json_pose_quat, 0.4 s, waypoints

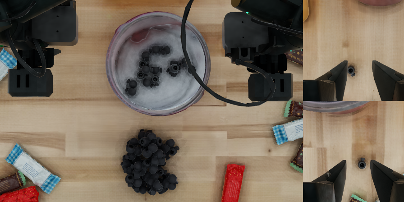R 102 -160 68, -2 26 -97, 100 1 -2, 28. L 110 150 71, -1 -27 -96, -100 0 1, 29. Camera 2 -1 713, 2 -1 -100, 0 -100 1
{"right": {"position": [0.102, -0.160, 0.068], "rotation": [0.100, -0.698, -0.704, -0.086], "gripper": 0.028}, "left": {"position": [0.110, 0.150, 0.071], "rotation": [0.100, 0.700, -0.701, 0.091], "gripper": 0.029}}

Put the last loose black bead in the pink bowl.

{"right": {"position": [0.108, -0.178, 0.046], "rotation": [0.078, -0.701, -0.706, -0.067], "gripper": 0.029}, "left": {"position": [0.118, 0.177, 0.047], "rotation": [0.081, 0.703, -0.703, 0.071]}}
